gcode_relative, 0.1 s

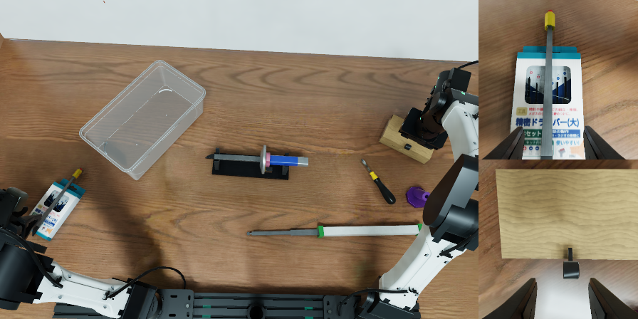R 432 -396 97, 23 -11 -97, -47 -88 -1, 35. L 186 544 92, 61 -28 -74, -41 -91 0, 40. Camera -23 57 933, 41 0 -91, 4 -100 2

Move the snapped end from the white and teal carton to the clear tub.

T1 G91 G1 X0.0 Y0.0 Z0.0 A0.0 B0.0 C0.0 S34.1
T2 G91 G1 X0.4 Y-0.2 Z0.7 A-0.1 B-0.2 C0.0 S39.9
